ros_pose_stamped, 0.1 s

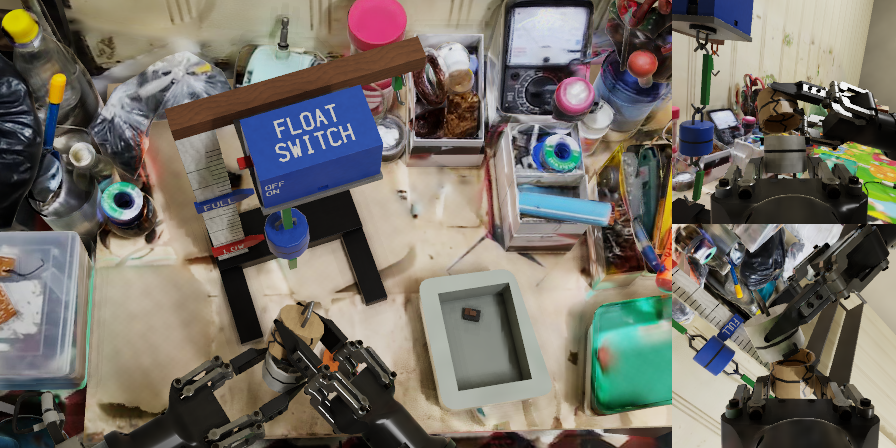R 350 0 292, 76 63 17, -53 44 72, 46. L 319 10 230, 50 -86 -11, -85 -51 13, 46. Camera 121 -30 1148, 36 -2 -93, -4 -100 0
right_pose: {position: {x: 0.3502, y: -0.0002, z: 0.2917}, orientation: {x: 0.040, y: 0.643, z: 0.526, w: 0.556}}
right_gripper: {position: 0.0459}
left_pose: {position: {x: 0.3187, y: 0.0105, z: 0.2304}, orientation: {x: 0.668, y: -0.327, z: 0.556, w: 0.370}}
left_gripper: {position: 0.0460}

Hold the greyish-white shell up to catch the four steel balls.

right_pose: {position: {x: 0.3524, y: -0.0032, z: 0.2922}, orientation: {x: 0.042, y: 0.641, z: 0.523, w: 0.559}}
right_gripper: {position: 0.0000}
left_pose: {position: {x: 0.3224, y: 0.0117, z: 0.2321}, orientation: {x: 0.667, y: -0.326, z: 0.559, w: 0.369}}
left_gripper: {position: 0.0006}
